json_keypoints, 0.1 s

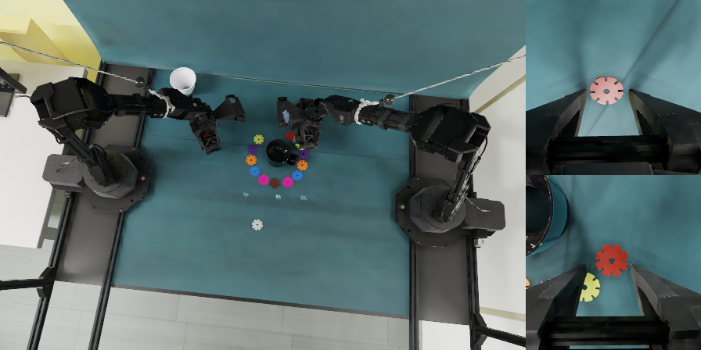R 199 -51 20, -7 35 -93, 99 16 -1, 42. L 160 218 12, 0 0 -100, -88 -48 0, 40. Camera -217 17 1048, 26 2 -97, 11 -99 1
{"right": {"points": [207.3, -93.4, 131.7, 169.0, -56.2, 19.9, 229.7, -46.4, 19.3]}, "left": {"points": [160.2, 218.1, 132.2, 133.7, 203.7, 12.2, 186.5, 232.8, 12.2]}}

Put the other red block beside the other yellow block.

{"right": {"points": [190.2, -124.4, 153.5, 154.4, -87.5, 40.9, 215.3, -79.7, 40.8]}, "left": {"points": [162.7, 217.4, 129.2, 139.6, 206.1, 9.3, 184.0, 230.6, 9.1]}}
